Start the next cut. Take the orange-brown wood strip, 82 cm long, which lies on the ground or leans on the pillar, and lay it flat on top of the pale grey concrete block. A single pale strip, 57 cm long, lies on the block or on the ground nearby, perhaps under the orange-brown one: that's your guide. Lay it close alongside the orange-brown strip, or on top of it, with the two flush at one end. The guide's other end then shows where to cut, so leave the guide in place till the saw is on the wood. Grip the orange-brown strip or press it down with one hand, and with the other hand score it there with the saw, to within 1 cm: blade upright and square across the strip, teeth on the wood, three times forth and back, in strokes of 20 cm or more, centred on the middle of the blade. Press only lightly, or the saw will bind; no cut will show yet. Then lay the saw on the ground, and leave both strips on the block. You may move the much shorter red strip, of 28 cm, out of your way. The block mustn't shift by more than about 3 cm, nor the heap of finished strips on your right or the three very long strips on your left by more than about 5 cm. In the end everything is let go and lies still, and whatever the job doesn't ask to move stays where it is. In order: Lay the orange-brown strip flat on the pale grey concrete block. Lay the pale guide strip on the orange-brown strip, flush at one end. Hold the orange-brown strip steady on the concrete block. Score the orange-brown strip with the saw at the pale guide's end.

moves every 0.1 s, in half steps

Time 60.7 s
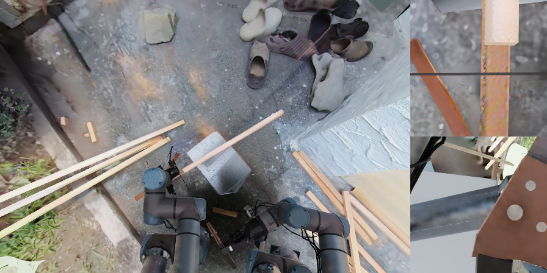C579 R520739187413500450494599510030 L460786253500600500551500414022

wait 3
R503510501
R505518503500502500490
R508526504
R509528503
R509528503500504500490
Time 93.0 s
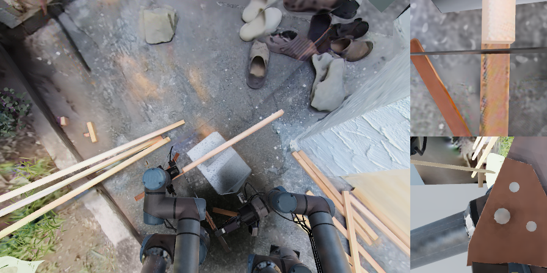C579 R515752198413501451502600498031 L460786253500600500551500414022

R523492461
R525490460
R524490458
R524490458
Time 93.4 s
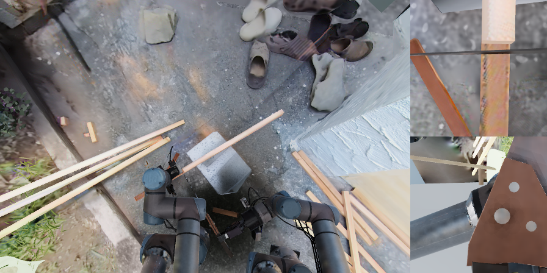C579 R518751194413501451502600498031 L460786253500600500551500414022

R524490458
R519494468
R514484478
R506474487501500502490
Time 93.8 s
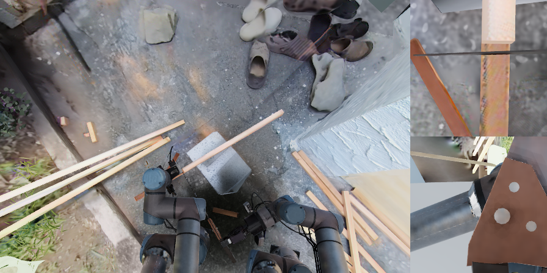C579 R521750189413501451502600498031 L460786253500600500551500414022

R504464492
R501456497503500503490
R500452500
R501452502505500503490
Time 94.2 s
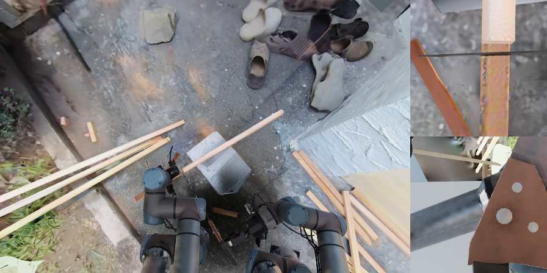C579 R521745189413500451501600498030 L460786253500600500551500414022

R501450502505500503490
R501452502505500503490
R501454502508500493490
R499454503511502484490
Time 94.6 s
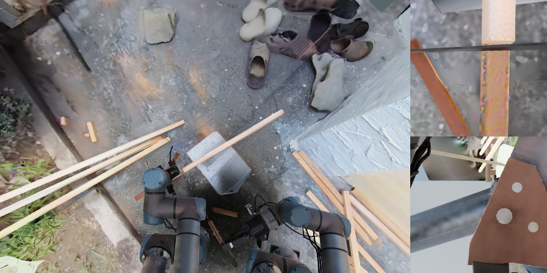C579 R521739189413501451501600501030 L460786253500600500551500414022

R499454503513504475490
R499460503512504473490
R499460503511506471490
R501458502513506468490
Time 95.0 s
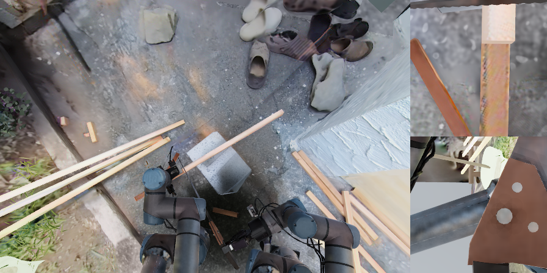C579 R521734189413513453511599506030 L460786253500600500551500414022

R501456502512506466490
R501462502513506468490
R501460502513506468490
R501460502513506468490
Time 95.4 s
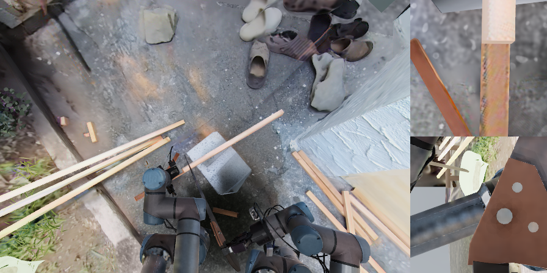C579 R521730189414525456523597509030 L460786253500600500551500414022

R501456502514506466490
R501460502513506470490
R499460503513506468490
R499458503513506468490
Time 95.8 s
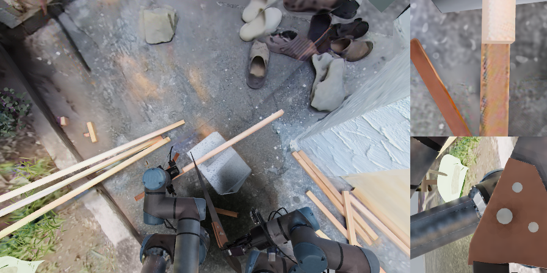C579 R521724189418540460538592514030 L460786253500600500551500414022

R501456502514506466490
R501460504513506470490
R501458504513506468490
R501458504513506468490
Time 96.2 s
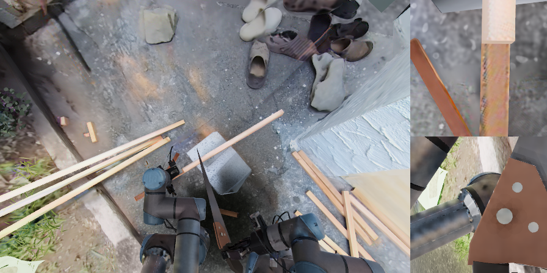C579 R521720189423553464550585517030 L460786253500600500551500414022

R501456504514506466490
R501460502513506470490
R499468503509504478490
R499478503508504487490
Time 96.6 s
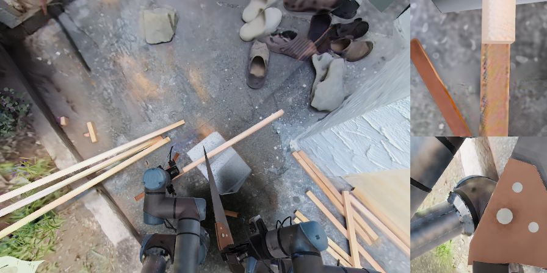C579 R522715189430563468560577520030 L460786253500600500551500414022

R499488503504502492490
R499492503
R499496503
hold
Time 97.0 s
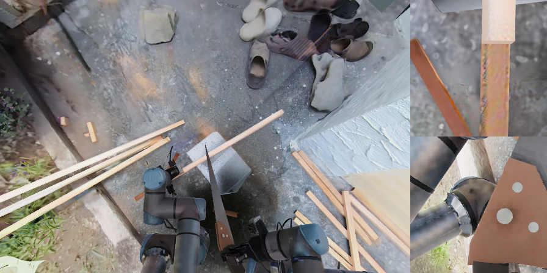C579 R521714189431565469562575520030 L460786253500600500551500414022

hold
hold
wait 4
R502500506
R506498519501498497490
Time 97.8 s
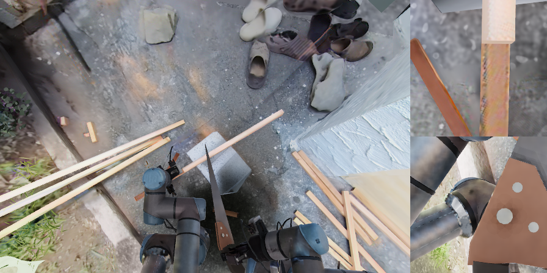C579 R521714190431566469563575521030 L460786253500600500551500414022

R513496544502498493490
R522494577502496487490
R529496613502496480490
R536500650502496474490
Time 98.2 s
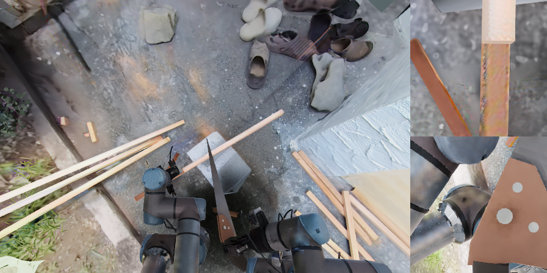C579 R523713196434568469565573522030 L460786253500600500551500414022

R541508687502496470490
R543522724505496465490
R542540758506496462490
R531538707506498468490
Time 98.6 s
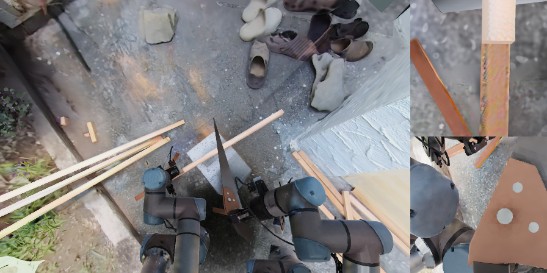C579 R529715223445578469574562524030 L460786253500600500551500414022

R528556729508498468490
R524576754509500465490
R518566705508500472490
R514590738510502467490
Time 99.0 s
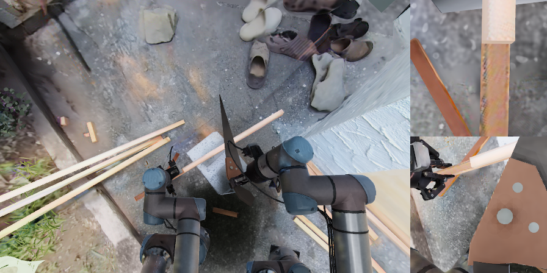C579 R532722250456585471582551526030 L460786253500600500551500414022

R508616763511504465490
R504598714511504471490
R498628741514504468490
R498598676511504477490
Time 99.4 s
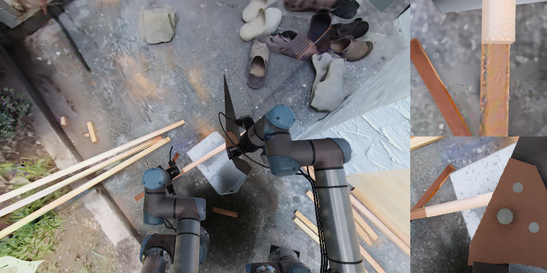C579 R532735279467591476588539527030 L460786253500600500551500414022

R491628706514506472490
R484660729515508470490
R487634688513506475490
R480662705516508473490
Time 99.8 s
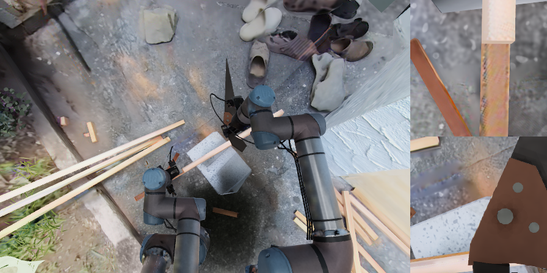C579 R531751303477596482592527527030 L460786253500600500551500414022

R475684709518508473490
R479650663516508478490
R474668669518508477490
R470676662518510477490
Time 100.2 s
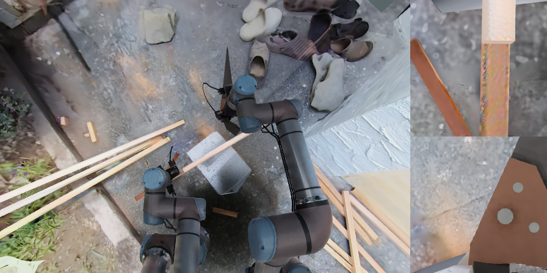C579 R528771325487599489595516525030 L460786253500600500551500414022

R467688661520510477490
R468690650520510477490
R469674628518510479490
R475646601516508484490
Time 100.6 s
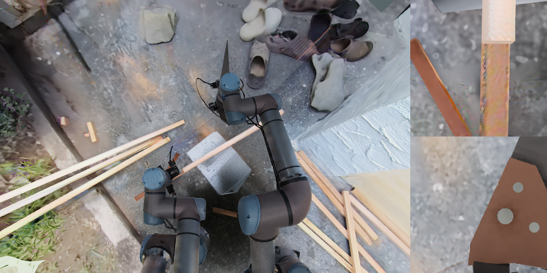C579 R524793343496600497597505522030 L460786253500600500551500414022

R482608571511506488490
R487570544508504493490
R494540525505502496490
R496520512
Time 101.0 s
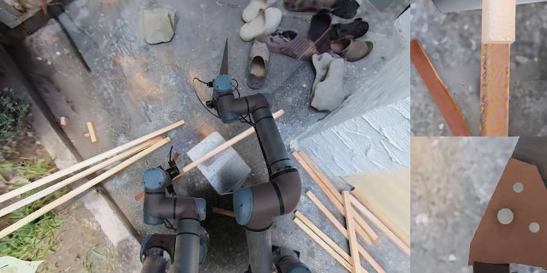C579 R523803350499600501598501521030 L460786253500600500551500414022

R498508507
R499504503
hold
hold
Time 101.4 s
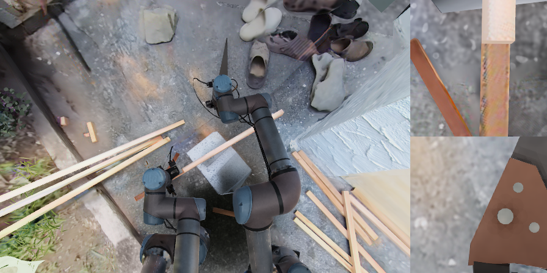C579 R522804351499600501598500521030 L460786253500600500551500414022

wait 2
R502512499
R502522499
R502528499
R502530499
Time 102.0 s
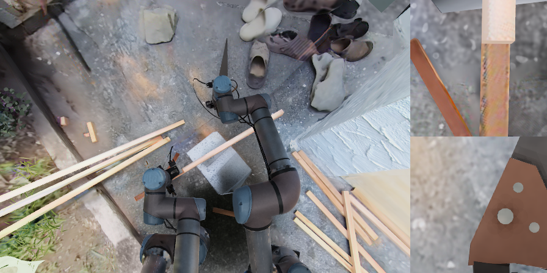C579 R522806351500600502598500520030 L460786253500600500551500414022

R502528499
R502524499
R502522499
R502518499
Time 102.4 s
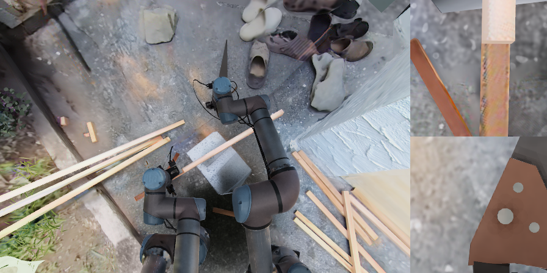C579 R522809351500600502598500520030 L460786253500600500551500414022

R502516499
R502514499
R502510499
R501508497
